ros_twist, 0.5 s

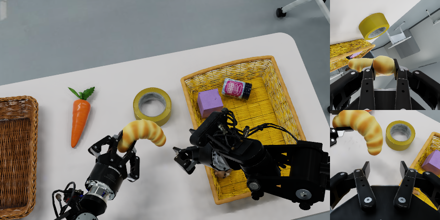R 414 -119 169, 55 38 -74, 60 -80 3, 59. L 454 20 155, 82 -47 -33, 58 66 48, 35. Camera 66 -1 1107, 42 -8 -90, -19 -98 0

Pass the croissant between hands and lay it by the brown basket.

right_twist: {linear: {x: -0.028, y: -0.182, z: -0.142}, angular: {x: 0.07, y: 0.76, z: -0.55}}
right_gripper: {position: 0.086}
left_twist: {linear: {x: -0.034, y: 0.208, z: -0.119}, angular: {x: -0.49, y: 0.48, z: 0.69}}
left_gripper: {position: 0.000}
